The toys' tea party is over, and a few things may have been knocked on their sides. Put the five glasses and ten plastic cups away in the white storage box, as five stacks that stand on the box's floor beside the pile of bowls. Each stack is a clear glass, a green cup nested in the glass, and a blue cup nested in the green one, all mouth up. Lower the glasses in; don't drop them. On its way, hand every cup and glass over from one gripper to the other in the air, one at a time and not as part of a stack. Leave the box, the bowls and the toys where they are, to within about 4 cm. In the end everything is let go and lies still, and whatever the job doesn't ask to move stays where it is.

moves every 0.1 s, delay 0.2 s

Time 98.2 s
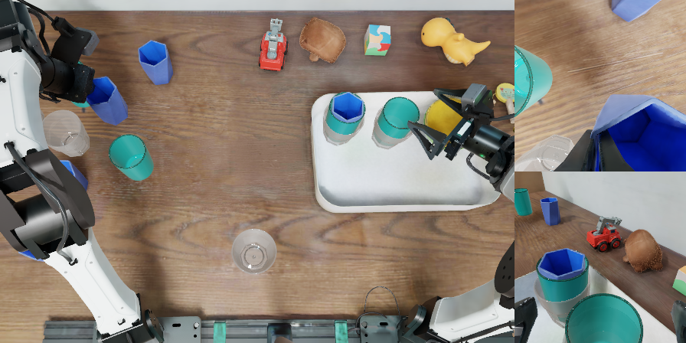C571 R581682342424518563564502577087 L422689356518593533594493467005

L493472505505499502496
L493474506505499502496
L494477505504499502496
L494478505504499502496
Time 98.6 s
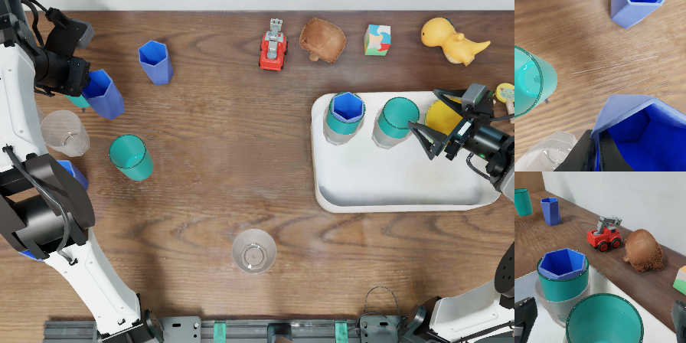C571 R581682342424518563564502577087 L422684357518592534594494467005

L494483505504499502496
L494487504503499502496
L494489504502499501496
L494489504503499501496
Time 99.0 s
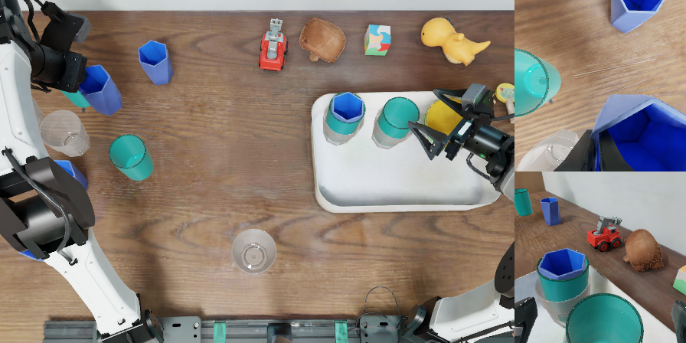C571 R582682342424518563564502577087 L422680357517592535594495467005

L494490505503499502496
L494490504503499502496
L495490504503499502496
L496494502
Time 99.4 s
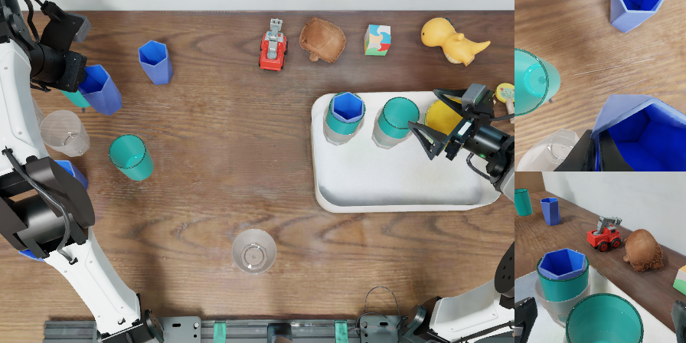C571 R582682342424518563564502577087 L422679357517592535594495467005

L497498501
L497499500
L498499500
hold
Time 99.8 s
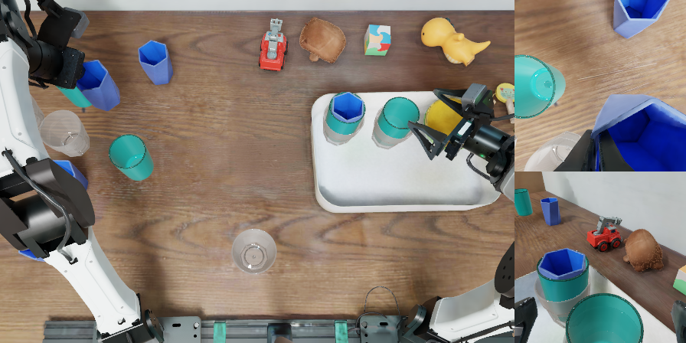C571 R582682342424518563564502577087 L421678358517591537594496467005

hold
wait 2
R490497496500498499500 L514497496500502499496
R479494492500496499500 L528495491500504499496
R471489490502495498500 L540493487500507499496
